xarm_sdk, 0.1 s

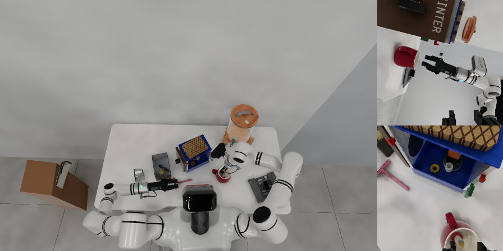R 335 -170 134, 12 7 -99, 72 -70 3, 39. L 227 103 250, 10 -100 1, 25 3 97, 37. Camera -93 44 1396, 50 -1 -87, -3 -100 0
right.set_servo_cartesian([335.4, -170.3, 133.8, 178.1, -7.7, 46.1])
right.set_gripper_position(541)
left.set_servo_cartesian([227.1, 102.8, 249.5, 89.5, 14.7, 5.4])
left.set_gripper_position(508)

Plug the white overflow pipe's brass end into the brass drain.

right.set_servo_cartesian([334.0, -176.3, 135.8, 179.2, -2.7, 47.0])
right.set_gripper_position(543)
left.set_servo_cartesian([227.2, 102.9, 249.5, 89.5, 14.7, 5.4])
left.set_gripper_position(520)
